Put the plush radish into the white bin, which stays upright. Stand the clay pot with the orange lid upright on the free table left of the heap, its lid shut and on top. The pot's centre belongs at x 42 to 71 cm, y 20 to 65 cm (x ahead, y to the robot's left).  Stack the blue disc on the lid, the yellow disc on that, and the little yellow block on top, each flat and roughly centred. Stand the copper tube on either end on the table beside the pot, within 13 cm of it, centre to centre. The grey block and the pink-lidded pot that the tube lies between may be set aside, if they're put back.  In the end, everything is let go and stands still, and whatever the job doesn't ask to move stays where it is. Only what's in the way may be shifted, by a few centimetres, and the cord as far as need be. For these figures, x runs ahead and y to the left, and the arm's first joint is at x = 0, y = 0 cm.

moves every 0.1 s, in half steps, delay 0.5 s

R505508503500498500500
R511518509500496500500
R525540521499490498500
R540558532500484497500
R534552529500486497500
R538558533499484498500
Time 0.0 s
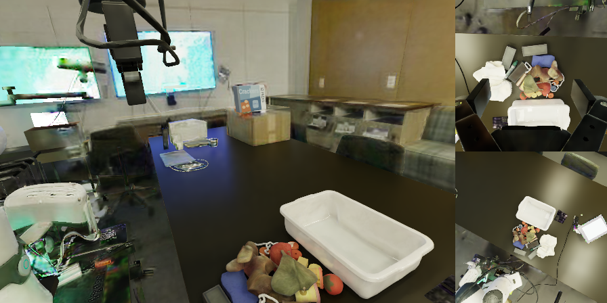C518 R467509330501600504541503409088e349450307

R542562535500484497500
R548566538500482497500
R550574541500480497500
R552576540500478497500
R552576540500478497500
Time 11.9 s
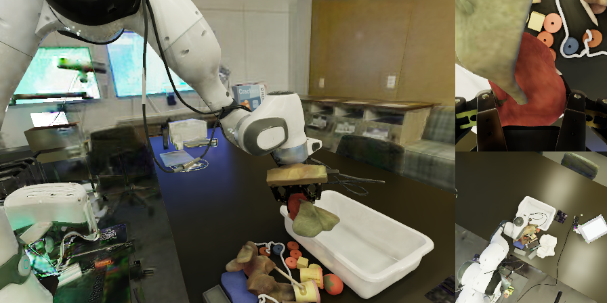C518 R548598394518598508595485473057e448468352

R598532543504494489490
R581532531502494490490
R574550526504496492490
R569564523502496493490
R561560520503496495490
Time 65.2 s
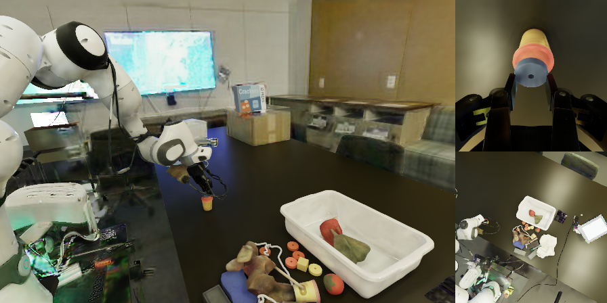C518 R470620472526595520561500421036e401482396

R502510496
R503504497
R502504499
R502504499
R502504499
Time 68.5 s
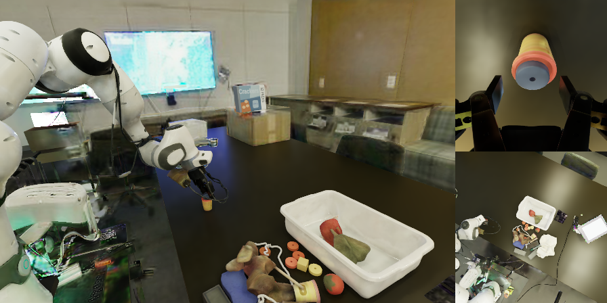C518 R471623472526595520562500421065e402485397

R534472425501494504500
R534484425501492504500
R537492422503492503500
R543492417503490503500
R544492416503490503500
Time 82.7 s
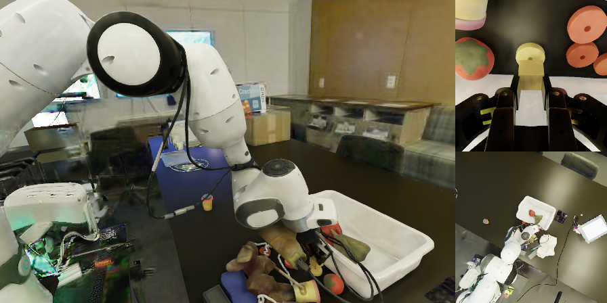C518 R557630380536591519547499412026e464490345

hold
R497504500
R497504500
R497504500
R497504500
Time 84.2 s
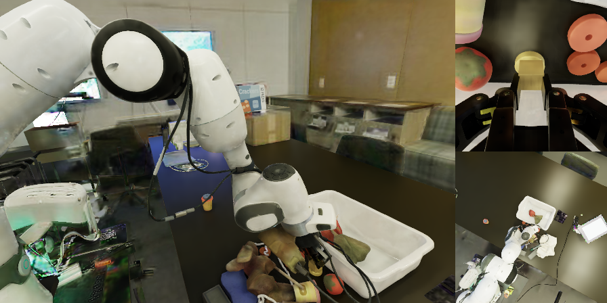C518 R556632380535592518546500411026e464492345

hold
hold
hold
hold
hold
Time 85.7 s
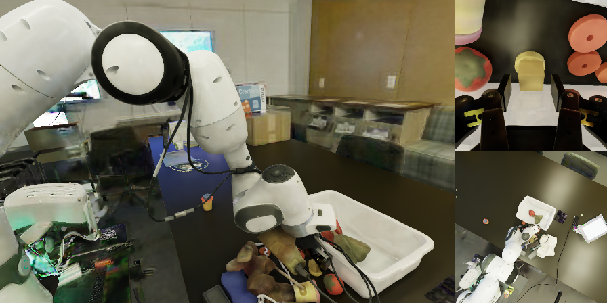C518 R556633380536591519547500412047e465493345

R501512502
R503506503
R503504503
R504500505
R504500505
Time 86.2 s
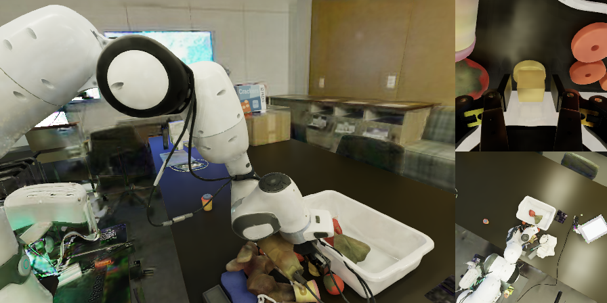C518 R556637380538590520546500411047e466496343

R504500505
R504500502
R504500502
hold
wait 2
R501502502500500500460
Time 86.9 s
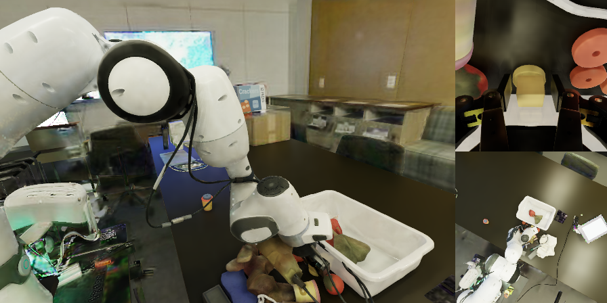C518 R556638380539590521546500411047e467498342

R501502502500500500460
R500502500500502500460
R500500500500502500465
R500500500500502500465
R500500500500502500465
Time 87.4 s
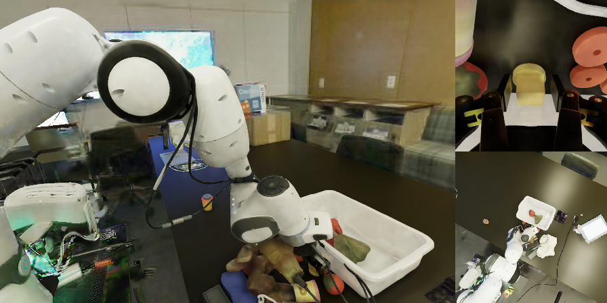C518 R556638380539589521547500412046e467498342

hold
hold
hold
hold
hold
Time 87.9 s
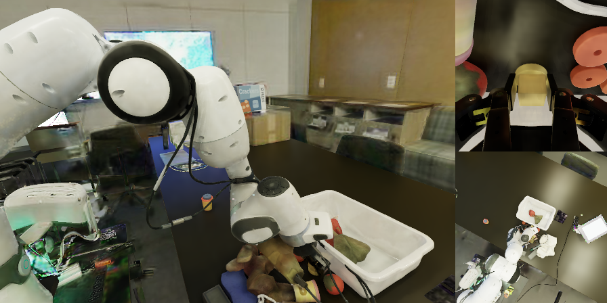C518 R556638380540589521547500412036e467498342

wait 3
R493498498
R488494495
R482484491
R476474487
R464454486
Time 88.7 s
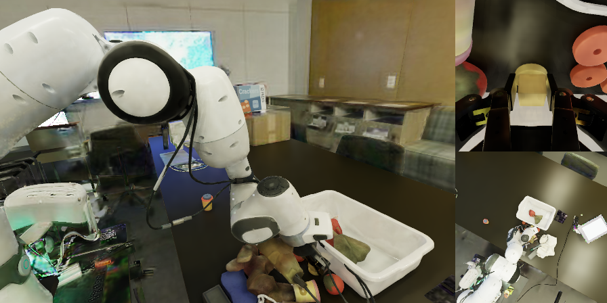C518 R556638380540589521547500412036e467498342

R453434485
R442412486
R430396488
R419388500
R408386509
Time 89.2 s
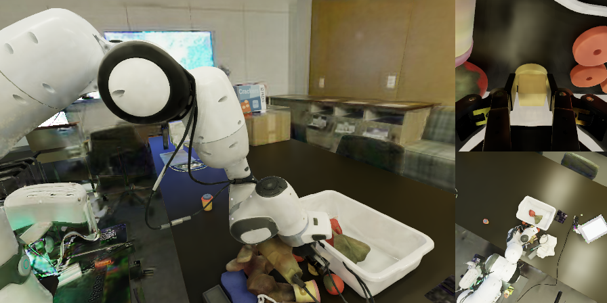C518 R556637380541589521546499411036e466496342

R401400525501498504490
R399416538500496506490
R410440533500496506490
R415458542
R418470548498496504490
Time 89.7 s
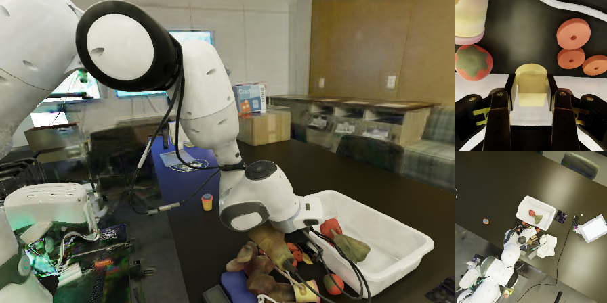C518 R551625380542588521547499412036e463486342

R422478553
R421482558498496501490
R423484557498496501490
R424484556498494501490
R426484555497494503490
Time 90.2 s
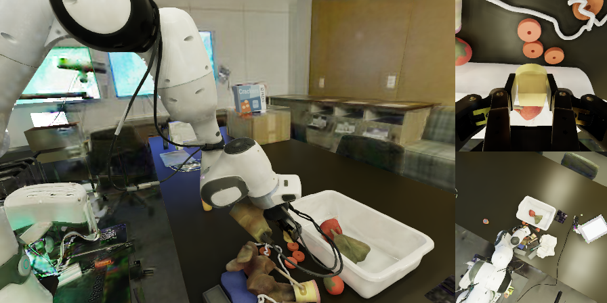C518 R537614390540589523549500413036e454473346

R426484555496496501490
R427482556496496501490
R424482559497496500490
R424484559498496501490
R426486555498496501490
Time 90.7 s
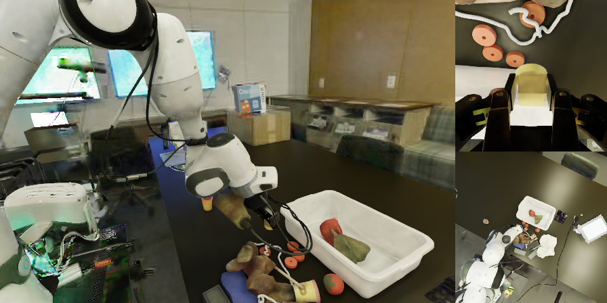C518 R526614403539589525553501415036e450472354

R429486552498496501490
R430486553497496500490
R431486555497496500490
R431486558497494500490
R433486564
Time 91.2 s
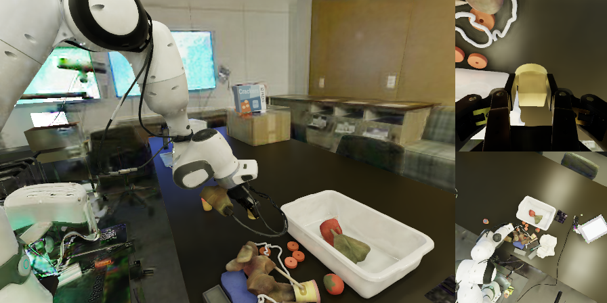C518 R514613418538589526556501417036e443471364

R436486564498496501490
R437488565498496504490
R436492567498494504490
R436496567498494504490
R437498568498494504490
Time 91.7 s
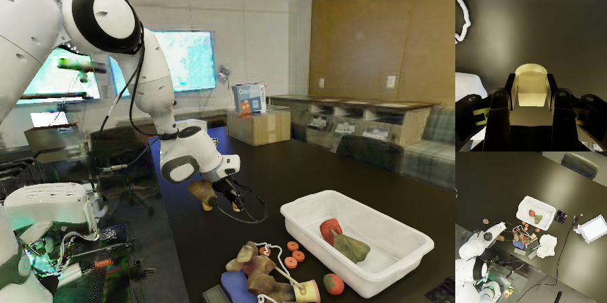C518 R500613433537589527560500420036e432471375

R437504568497496505490
R437506568497496505490
R439508570498496504490e430516538
R439512570498496504490e435520534
R445514562498496504490
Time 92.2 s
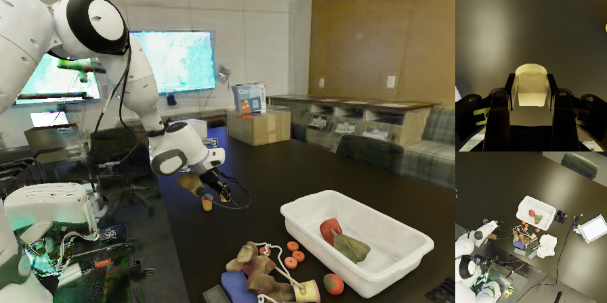C518 R489611447537588529563499423036e420471383

R467516538497496505490
R474518532495498504490
R481522527495498504490
R481522527495498504490
R477522525497498505490
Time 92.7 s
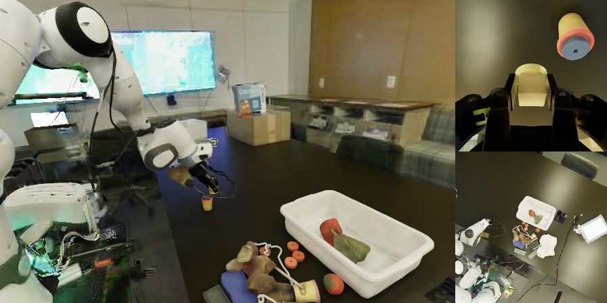C518 R477610460536588531566500425036e408473389

R483520514497498505490
R489520509
R492520506
R491522505
R490524506
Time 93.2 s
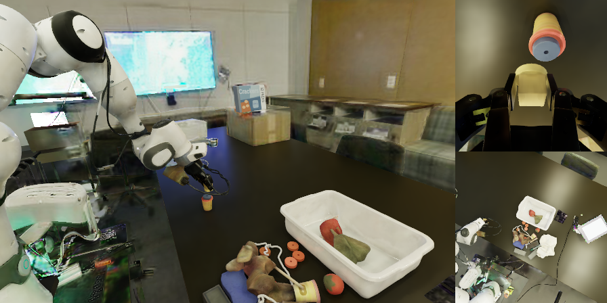C518 R471612469535588531567500426036e401477393

R490522503
R492522496
R495524491
R497520490
R497516490
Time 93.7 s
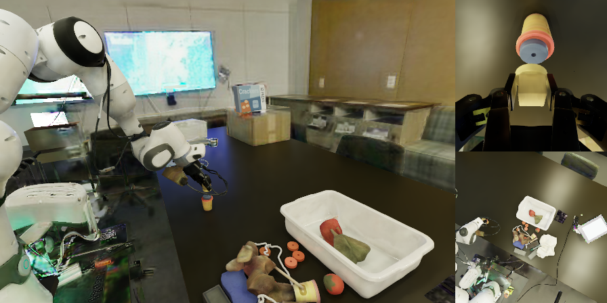C518 R470614471535588532568500426036e400479395

R496512493
R496508493
R496508495
R496508495
R496508493
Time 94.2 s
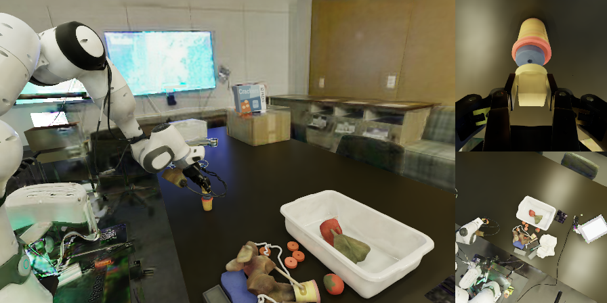C518 R469616472535588531568499427036e399481396

R496508493
R496510493
R496510493
R496510493
R496510493
R496508493
R496508493
R498506494
R496504495
R496504495
R496504495
R496504495
R496504495
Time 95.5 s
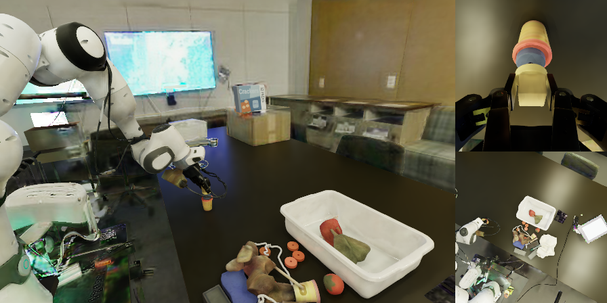C518 R469617471534589531568499427036e399481396

R496504495
R497502497
hold
hold
R496498501
R496498501
R497498503
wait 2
R501500504
R502504509
R504510507
R504516505
R503520500
R502522499
R500518497
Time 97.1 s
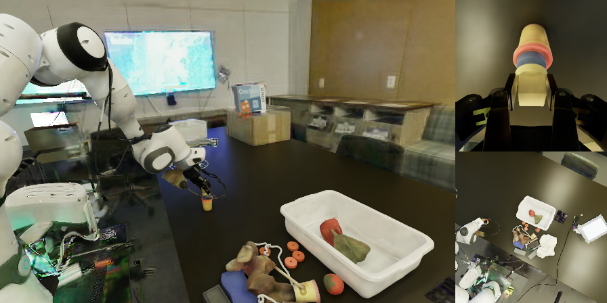C518 R469617471533589530567500426036e400482396

R502512499
R504506502
R504504502500496494490
R504504502500496494490
R504504502500496494490
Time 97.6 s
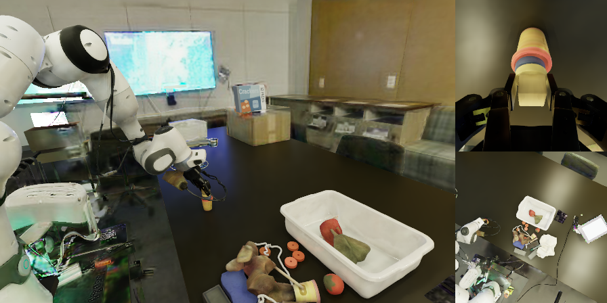C518 R468620471532590530567501426036e401483396

R504504502
R504504502
R504504502
R504504499
R504504499
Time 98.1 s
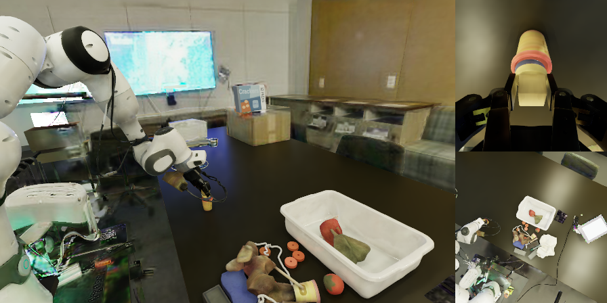C518 R468620471532590530567501426036e401483396

R502504499
R502504499
R502504499
R502504499500500500531
R502504499500500500531
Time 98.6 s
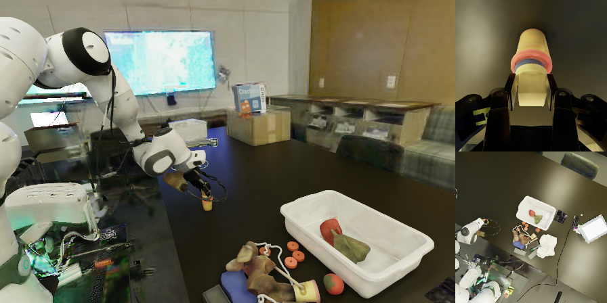C518 R469620471533589531568500427036e401483397

R502504499500500500531
R502500499500500500522
R503496500500500500513
R501494502500500500505
R501494502
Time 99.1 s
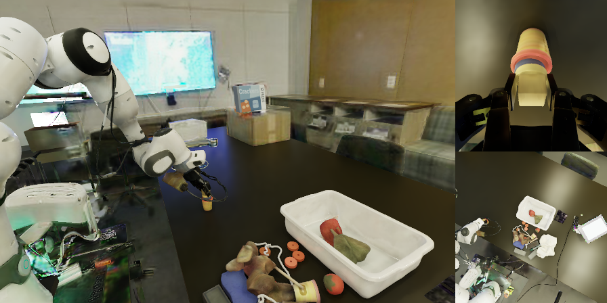C518 R469621471533589531568500427040e401484397

R501494502
R500496500
R500496500
R502496499
R502496499
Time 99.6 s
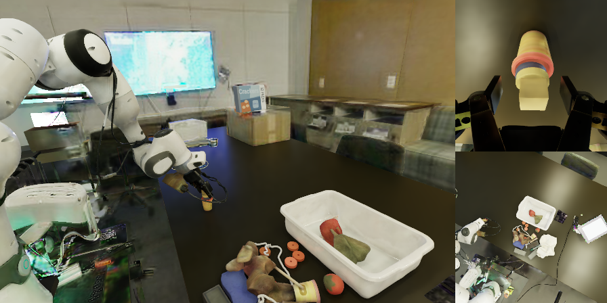C518 R469622471533589530568500427067e402484397

R500496500
R499484496
R496472493
R498444488
R501416486
R513396468
R519390451
R525412424495502507500
R530436405495504509500
R527458399493504511500
R529474395493506514460
R526480397493508516460
R523484400494510518460
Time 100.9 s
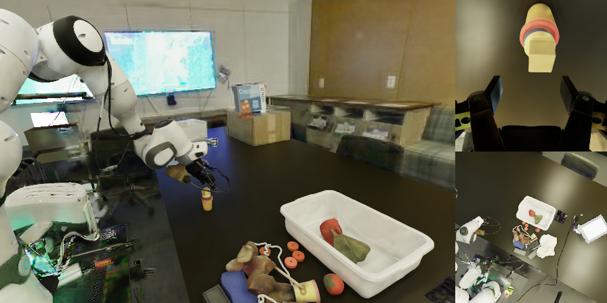C518 R475608470536588532568499427067e402477393

R521486401494514521460
R521486401494516524460
R521488404492516525466
R524488401492518525475
R527488402492518525485
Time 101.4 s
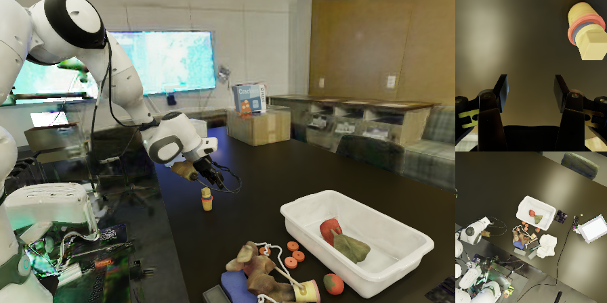C518 R484605456535590528565499424049e408469387

R527488402492520525494
R527490402492520525500
R527490402491522523500
R527490404492522522500
R528490406492522522500e526478463
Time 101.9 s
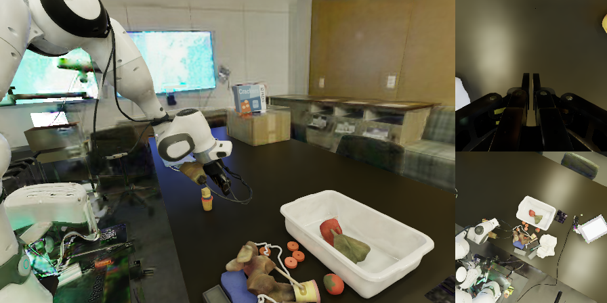C518 R493605440527594521556502417004e414466381

R529490410494524524500e530482464
R532490411492524525500
R535488411492524525500
R536488412491524523500
R537492414490526522500
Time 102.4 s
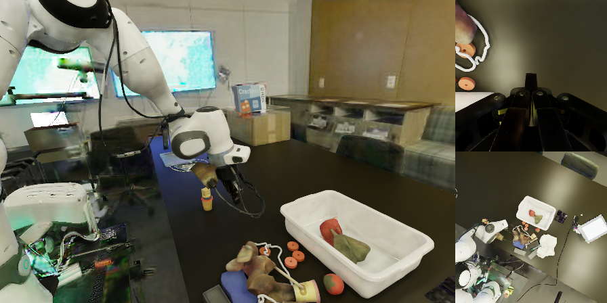C518 R503606421518598513544504411001e419464377

R539496413490526522500
R540500411490526522500
R543504412487526522500
R545504410487526522500
R546504409487526522500e548526486
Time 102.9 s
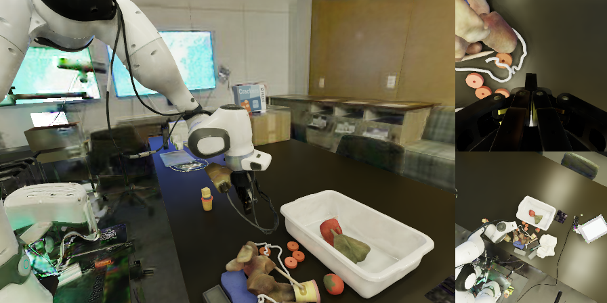C518 R511606405507599509532506406001e426464373

R545504410487524522500
R546502409485524523500
R546502409485526523500
R548500410484526521500
R548502410484526521500
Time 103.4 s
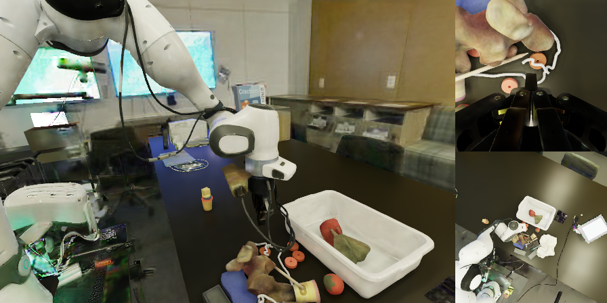C518 R519607391497600505520506402001e432466370

R549502409482526523500
R548502408482526523500
R551504408482524523500
R551506408482524523500
R549508412483522520500
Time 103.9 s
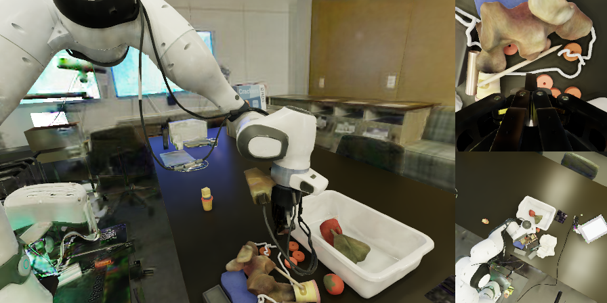C518 R528608376486599503507504400001e442472366

R551522418483520517500
R549534422483518517500
R543536436483514514500
R536548449485510510500
R529552466486508509500e537574469
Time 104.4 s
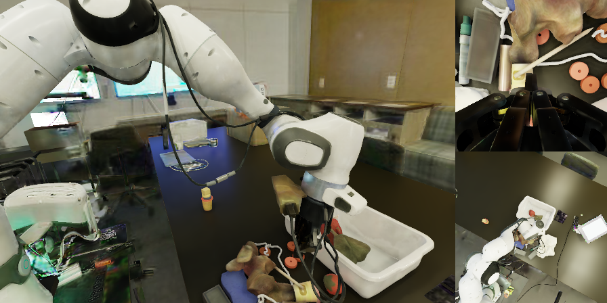C518 R538610359474596502493500400001e453483361

R522552476490508506500e529566473
R514536483490506506500
R510526484490506506500
R505518488490506506500
R502514490491506505500
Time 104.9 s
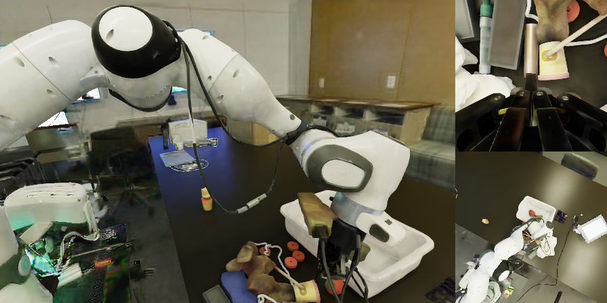C518 R546619348469595500488496401001e462496355

R499512490491506505500
R499508490491506505500
R499502490490506503500
R495502491490506503500
R489502491490506503500
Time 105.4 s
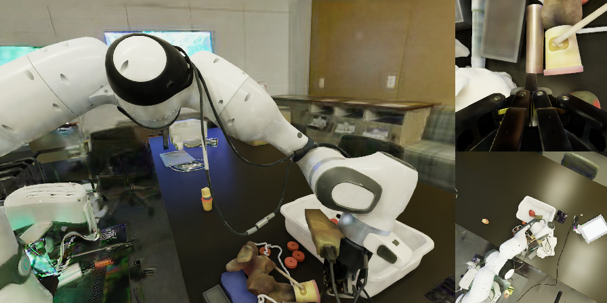C518 R548627347468595500487496401001e465504352

R489502491490506503500
R491500489491506502500
R494496490491506502500
R497492490491506502500
R498490491491506502500
